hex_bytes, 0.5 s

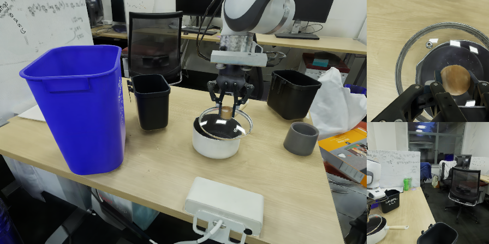R 140 319 571, -4 97 -23, -98 1 21, 36. Camera 465, 1 53 85, 100 -2 0

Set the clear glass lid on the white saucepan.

75585A7C97E388587DFF4
